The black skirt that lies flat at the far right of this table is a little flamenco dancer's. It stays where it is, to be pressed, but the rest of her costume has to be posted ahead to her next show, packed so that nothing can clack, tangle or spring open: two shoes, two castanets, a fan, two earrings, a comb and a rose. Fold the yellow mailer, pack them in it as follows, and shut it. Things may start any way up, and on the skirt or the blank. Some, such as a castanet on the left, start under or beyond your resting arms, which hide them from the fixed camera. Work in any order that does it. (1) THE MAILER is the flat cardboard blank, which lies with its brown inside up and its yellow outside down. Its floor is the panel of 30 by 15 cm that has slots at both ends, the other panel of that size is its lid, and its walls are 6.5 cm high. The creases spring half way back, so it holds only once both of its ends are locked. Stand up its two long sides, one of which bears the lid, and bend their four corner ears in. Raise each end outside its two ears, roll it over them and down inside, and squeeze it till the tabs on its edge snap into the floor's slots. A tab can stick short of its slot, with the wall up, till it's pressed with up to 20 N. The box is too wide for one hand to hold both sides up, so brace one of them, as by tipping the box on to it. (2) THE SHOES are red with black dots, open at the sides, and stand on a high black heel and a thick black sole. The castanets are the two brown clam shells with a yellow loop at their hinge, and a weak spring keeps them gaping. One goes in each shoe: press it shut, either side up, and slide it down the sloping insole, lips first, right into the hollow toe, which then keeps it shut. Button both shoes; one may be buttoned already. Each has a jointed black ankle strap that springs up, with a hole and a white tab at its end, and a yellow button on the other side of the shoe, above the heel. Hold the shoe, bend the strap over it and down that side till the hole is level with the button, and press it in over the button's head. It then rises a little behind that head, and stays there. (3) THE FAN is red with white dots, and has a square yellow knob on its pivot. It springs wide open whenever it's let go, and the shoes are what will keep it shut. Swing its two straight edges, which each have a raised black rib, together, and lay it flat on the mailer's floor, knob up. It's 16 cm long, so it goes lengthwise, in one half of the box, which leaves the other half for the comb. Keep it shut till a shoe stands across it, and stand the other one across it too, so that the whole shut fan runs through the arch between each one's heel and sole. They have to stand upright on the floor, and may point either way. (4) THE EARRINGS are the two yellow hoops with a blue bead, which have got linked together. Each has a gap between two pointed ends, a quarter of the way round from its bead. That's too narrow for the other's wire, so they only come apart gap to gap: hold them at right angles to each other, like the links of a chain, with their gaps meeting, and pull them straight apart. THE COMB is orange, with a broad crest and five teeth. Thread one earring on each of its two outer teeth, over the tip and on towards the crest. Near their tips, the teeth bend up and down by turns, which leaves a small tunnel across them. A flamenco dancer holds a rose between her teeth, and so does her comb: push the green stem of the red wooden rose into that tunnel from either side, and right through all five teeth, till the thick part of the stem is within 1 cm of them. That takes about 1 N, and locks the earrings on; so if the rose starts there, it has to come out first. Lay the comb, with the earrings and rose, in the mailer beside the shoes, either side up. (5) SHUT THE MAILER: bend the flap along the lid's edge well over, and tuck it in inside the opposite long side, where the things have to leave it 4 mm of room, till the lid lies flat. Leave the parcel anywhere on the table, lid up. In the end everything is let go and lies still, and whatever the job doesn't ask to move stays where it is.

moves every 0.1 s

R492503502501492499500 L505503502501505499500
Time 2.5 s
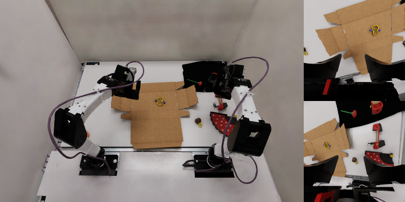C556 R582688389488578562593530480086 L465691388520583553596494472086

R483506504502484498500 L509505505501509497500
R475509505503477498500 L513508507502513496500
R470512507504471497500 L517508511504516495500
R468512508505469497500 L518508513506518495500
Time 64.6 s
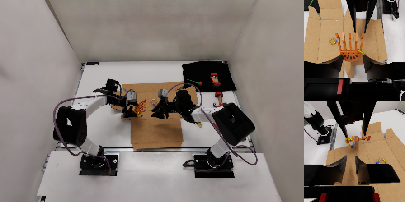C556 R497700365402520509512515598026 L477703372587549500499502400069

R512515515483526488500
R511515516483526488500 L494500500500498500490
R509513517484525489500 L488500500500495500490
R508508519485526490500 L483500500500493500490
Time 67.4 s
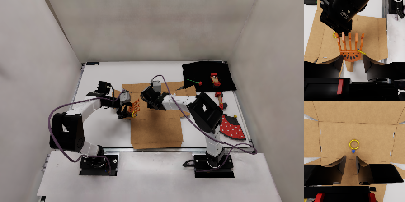C556 R499720393490571570599506508030 L468702372587548510509503401069

R507505514501505498500 L499501498
R508505513501505498500
R508504512501505499500 L500501498
R508502509501504499500 L500501498
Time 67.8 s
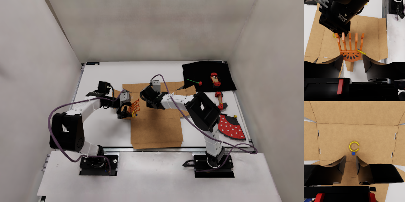C556 R498722395491571569600506507030 L468702372587548510510503401069

R508500508501504499500 L500501498
R507499507502503499500
R507499507502503499500 L500501498
R508500506501503499500 L500501498
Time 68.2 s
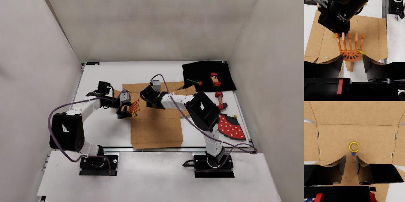C556 R498722395491571569600506507030 L468702372587548510510503401069

R508500506501503499500 L500501498
R508500506501503498500 L500501498
R508500506501503498500
R508500505501503498500
R508500505501503498500
R509500505501503498500
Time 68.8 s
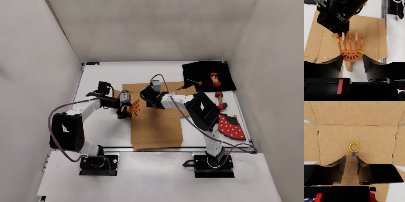C556 R498722396491571570600507507030 L468702372587548510510502400069

R509501505501503498500
R509500505501503498500
R508507505500505499500
R508512505499506499500
R508516505498507500500
R507512505499507500500
